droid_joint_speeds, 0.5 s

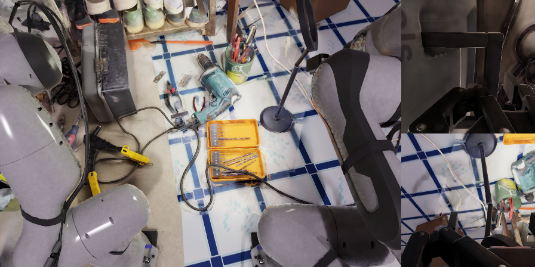R joints -3 -63 -8 -160 -3 127 -9, 352 -291 416, 51 0 -86, -1 100 0, 89. L joints 31 41 4 -89 -33 115 38, 599 503 83, 11 -48 -87, -19 85 -49, 31. Camera -99 2 919, 49 1 -87, 1 -100 -1

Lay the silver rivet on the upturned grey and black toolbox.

[0.00, 0.00, 0.00, 0.00, 0.00, 0.00, 0.00, 0.00, 0.00, -0.01, 0.00, -0.02, -0.01, 0.02, 0.01, 0.56]
